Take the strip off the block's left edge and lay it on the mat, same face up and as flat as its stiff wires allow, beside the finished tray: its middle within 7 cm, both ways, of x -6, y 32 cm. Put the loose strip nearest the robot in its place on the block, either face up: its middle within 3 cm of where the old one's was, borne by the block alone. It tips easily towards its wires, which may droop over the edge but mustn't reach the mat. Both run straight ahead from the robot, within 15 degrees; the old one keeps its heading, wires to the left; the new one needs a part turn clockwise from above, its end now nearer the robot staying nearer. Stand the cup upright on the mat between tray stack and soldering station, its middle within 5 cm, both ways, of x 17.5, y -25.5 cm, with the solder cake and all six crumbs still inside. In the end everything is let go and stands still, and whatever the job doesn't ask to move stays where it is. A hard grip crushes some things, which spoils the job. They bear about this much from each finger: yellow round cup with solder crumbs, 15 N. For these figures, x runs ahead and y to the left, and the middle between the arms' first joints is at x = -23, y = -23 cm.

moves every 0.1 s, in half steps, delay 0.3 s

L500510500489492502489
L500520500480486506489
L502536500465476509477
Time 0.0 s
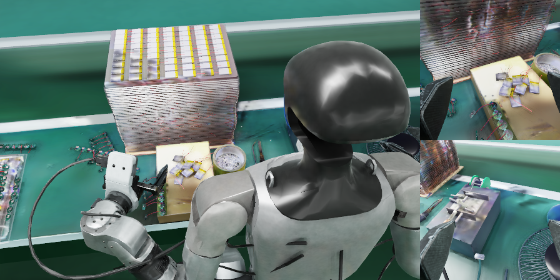C551 R609636365454529584588504547083e602643298 L473639347528527592596497471082e493647285

L502546500457468512482e489478473
L504548499453466511476e472456459
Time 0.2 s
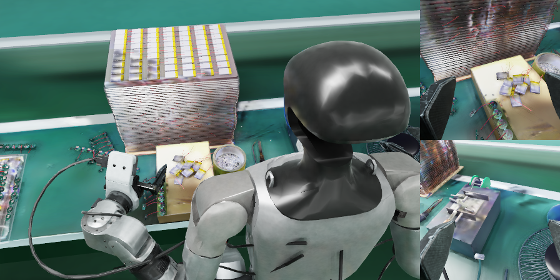C551 R609636365454529584588504547083e602643298 L473641347525532592597496475072e493647284

L507546497455468511484
L517548495459478502484
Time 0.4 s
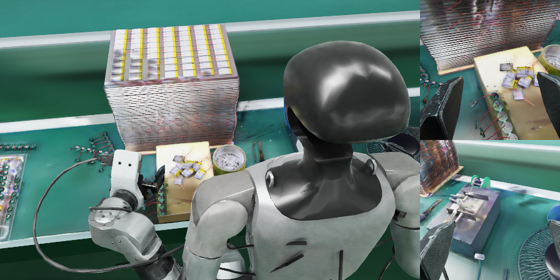C551 R609636365454529584588504547083e602643298 L472645347514544589599497485055e492645281

L528548493462484494491
L525556489457482491486
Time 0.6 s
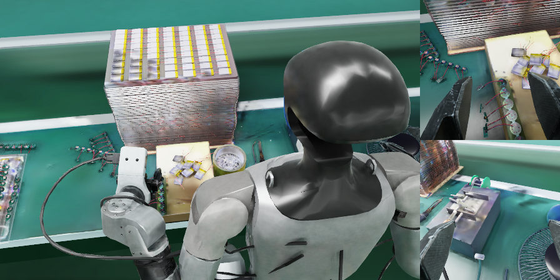C551 R609636365454529584588504547083e602643298 L470649347500558582600503498040e488639277

L523568476447480491490
L526564471451486488491
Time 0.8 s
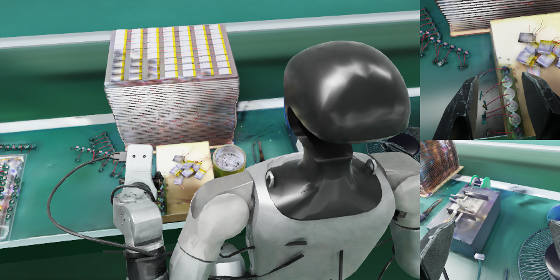C551 R609636365454529584588504547083e602643298 L472653347497566575600501503032e483635277

L525550477464488486495
L514524493484492491500e478458496
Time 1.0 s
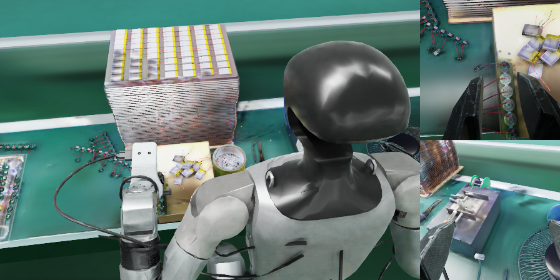C551 R609636365454529584588504547083e602643298 L473658346491576564599504509023e479634281

L508508500493496494500e487470495
L502500502
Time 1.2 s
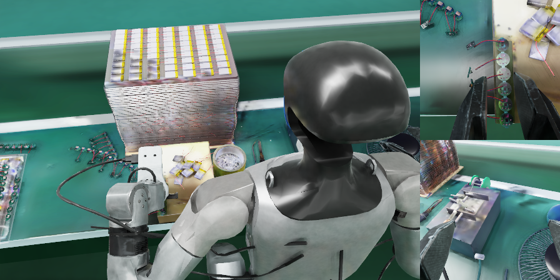C551 R609636365454529584588504547083e602643298 L475663344492584553599502512019e475630282

L499496506
L500496502
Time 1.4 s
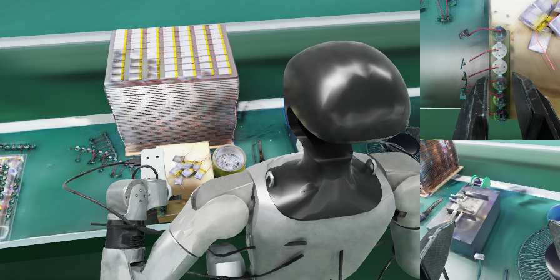C551 R609636365454529584588504547083e602643298 L476665343493586550599501513018e474627281

L498496502
L498498502
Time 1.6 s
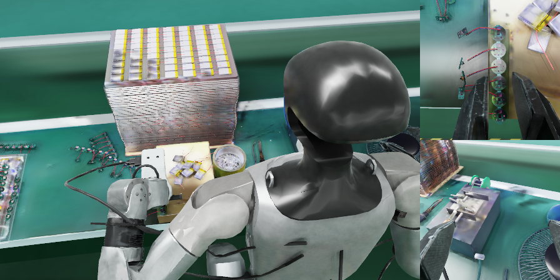C551 R609636365454529584588504547083e602643298 L476665343493586550599500513018e473627281

L498498502
hold
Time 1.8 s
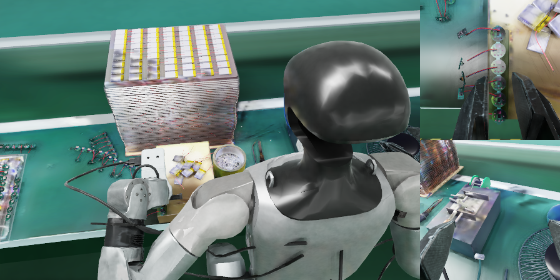C551 R609636365454529584588504547083e602643298 L476664343493586550599500513018e473627281

hold
L500514500
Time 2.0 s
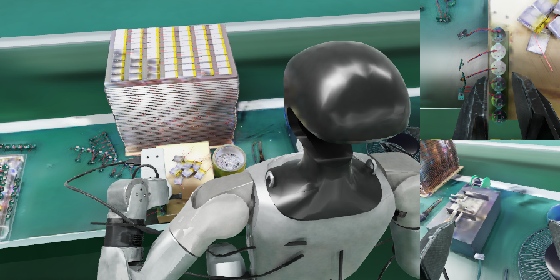C551 R609636365454529584588504547083e602643298 L476664343493586551599500514018e473627281

L502530498
L499532496
L499524496e502492488
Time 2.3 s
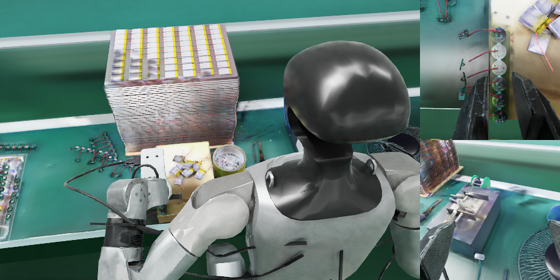C551 R609636365454529584588504547083e602643298 L476664343494586551599499514018e474628281

L498518498e494478489
L500514502
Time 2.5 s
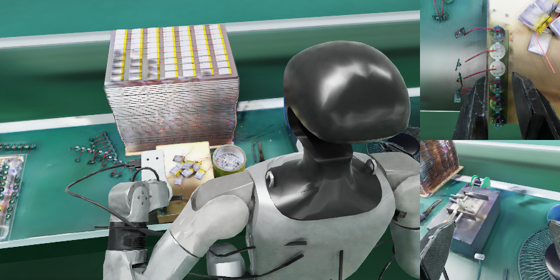C551 R609636365454529584588504547083e602643298 L476667343494586551599498515018e475630281

L501506506504500501494
L502504502502500502494
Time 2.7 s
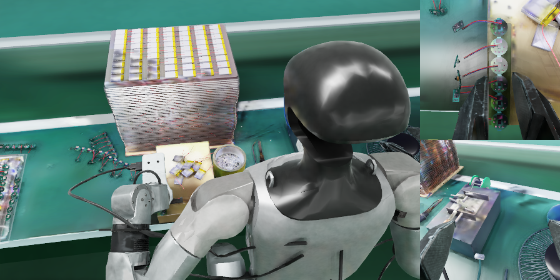C551 R609636365454529584588504547083e602643298 L476669342493587549599500514018e476629280

L500502500500502502491
L502502500500502500492
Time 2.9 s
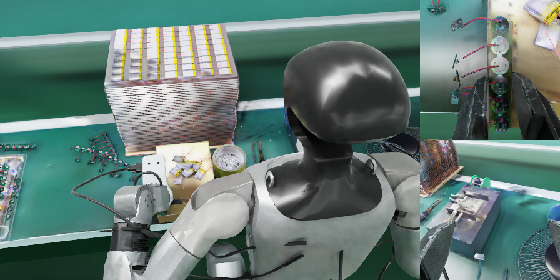C551 R609636365454529584588504547083e602643298 L476670343493586551599499514016e475628280

L500502498500502502492
L498502498500500502495
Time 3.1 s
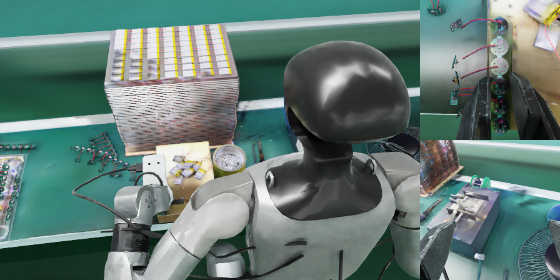C551 R609636365454529584588504547083e602643298 L476670343493586551599499514014e476628280

L498502498500500502495
L500502498498500500504
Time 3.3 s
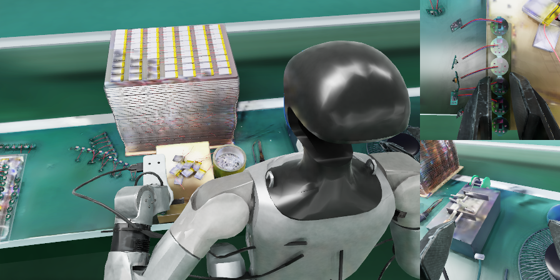C551 R609636365454529584588504547083e602643298 L476670343494586551599499514014e476628280

hold
hold
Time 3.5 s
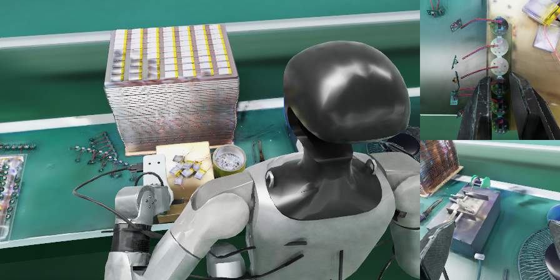C551 R609636365454529584588504547083e602643298 L476670343493586551599500514014e476628280

hold
hold
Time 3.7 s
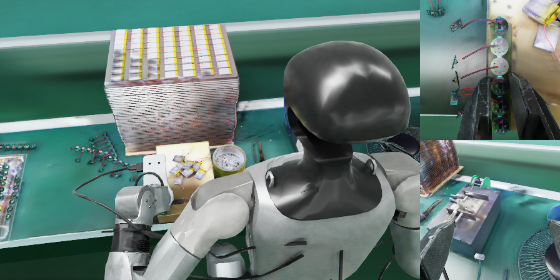C551 R609636365454529584588504547083e602643298 L476670343493586551599500513014e476628280

L498480498500500502500
L494460499499500506500
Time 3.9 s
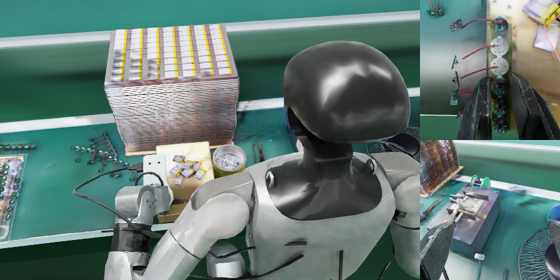C551 R609636365454529584588504547083e602643298 L476670343493586551599500513014e476628280

L477452501500500508500
L462456508504500511500
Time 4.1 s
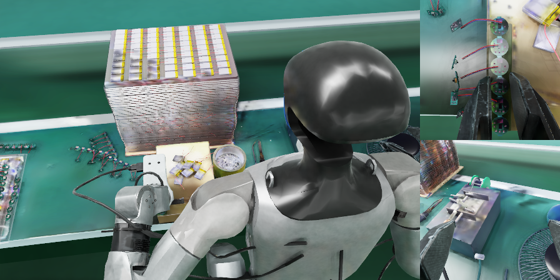C551 R609636365454529584588504547083e602643298 L476670343492586550599501514014e475627280

L413476505503500517500e490470498
L377492501501502525500e493472496
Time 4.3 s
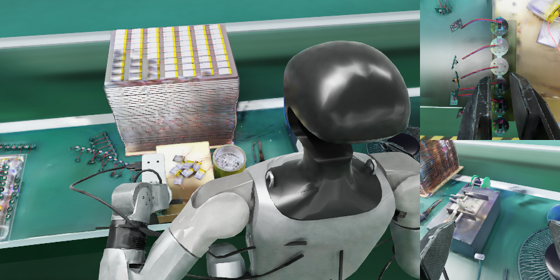C551 R609636365454529584588504547083e602643298 L475666342490587549599504513014e473624280

L336498501501498535500
L327496507503500537500
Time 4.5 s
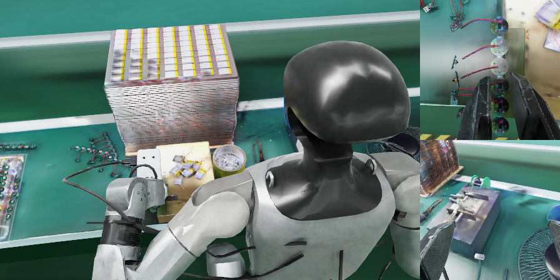C551 R609636365454529584588504547083e602643298 L471664342490587549599505512014e472622280

L323498505500502539500
L324500503500504539500
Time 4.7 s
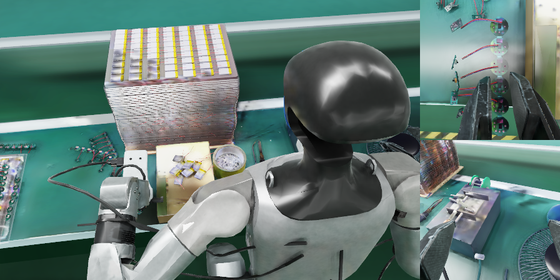C551 R609636365454529584588504547083e602643298 L458665341482586547598514513014e471619280

L344500503501504535500
L363500500499504533500
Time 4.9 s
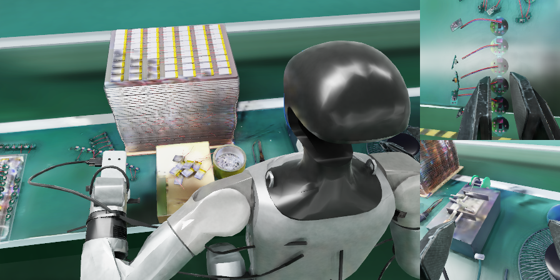C551 R609636365454529584588504547083e602643298 L443666341473585546596523513014e470616281

L400512500499502522500
L427524497499502516500
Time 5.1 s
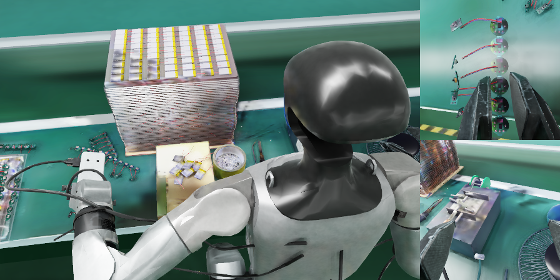C551 R609636365454529584588504547083e602643298 L428667341465582546594533512014e468615284

L453540499498502508500
L467548499499504506500
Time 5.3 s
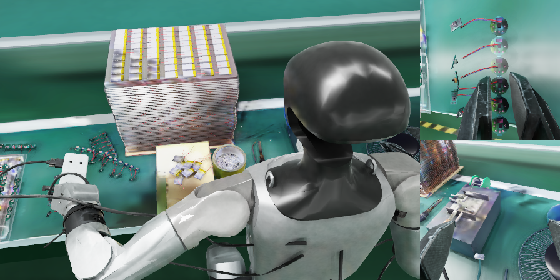C551 R609636365454529584588504547083e602643298 L419668341459579546591540512014e466616288

L482538498
L488524498
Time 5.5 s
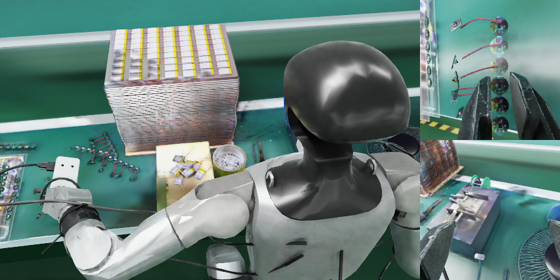C551 R609636365454529584588504547083e602643298 L414672341457578545590542513014e466618291

L493510505
L494506509
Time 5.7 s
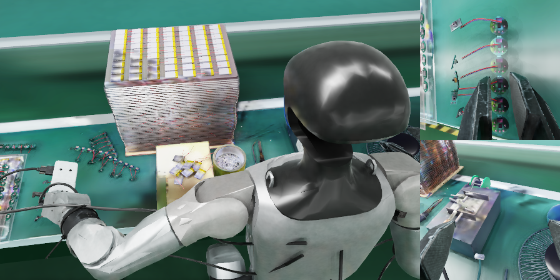C551 R609636365454529584588504547083e602643298 L413677340457578545590542513014e466621293

L496500507502504502514
L496494509504504503511
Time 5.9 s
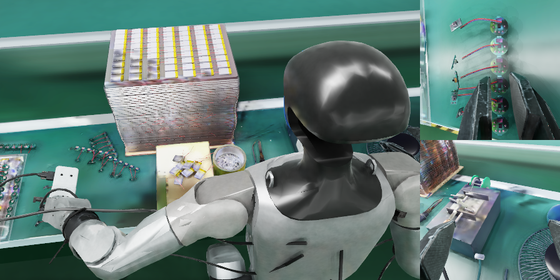C551 R609636365454529584588504547083e602643298 L412679340457579545590542512014e466622294

L498492510502504502506
L500494508
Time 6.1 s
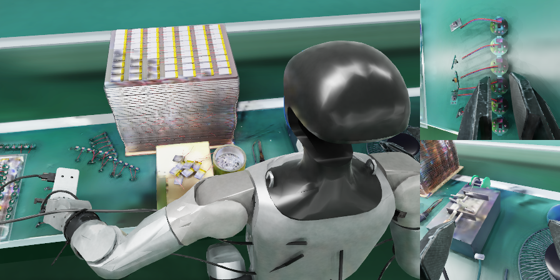C551 R609636365454529584588504547083e602643298 L412680340457579545590542512018e466623294

L501494506
L500494508
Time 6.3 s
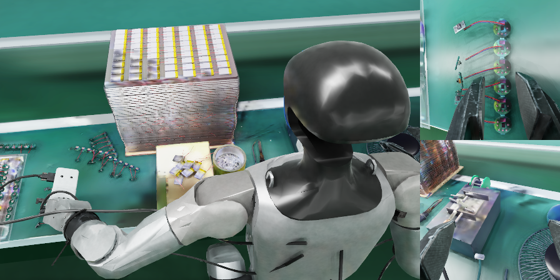C551 R609636365454529584588504547083e602643298 L412680340457578545589543512024e466623294

L501494506
L499494506
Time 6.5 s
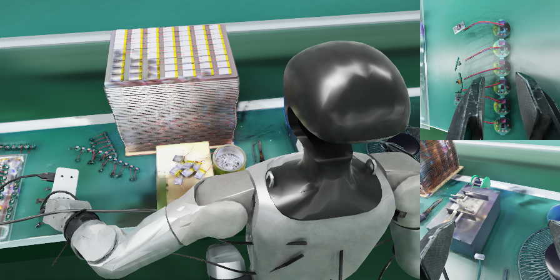C551 R609636365454529584588504547083e602643298 L412680340457578545589543511024e466623294

L499494504
L497494504
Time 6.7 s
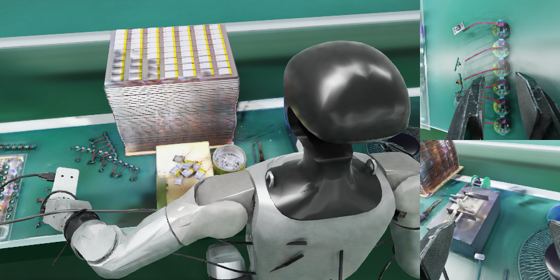C551 R609636365454529584588504547083e602643298 L412680340457578545590543511024e466623294

L497494504
L496496501
